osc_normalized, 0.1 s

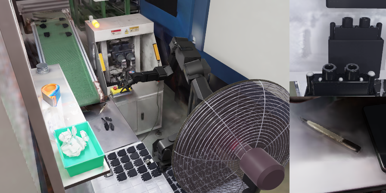R 470 -203 99, 81 16 -57, 20 -98 0, 69. L 260 597 60, 4 -2 -100, 30 -95 3, 48. Camera 468 1565 1235, -9 -82 -56, -99 11 0

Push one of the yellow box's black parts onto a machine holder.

[0.000, 0.000, 0.000, 0.000, 0.000, 0.000, -0.39, -0.001, -0.008, -0.006, -0.004, 0.002, 0.000, 0.27]
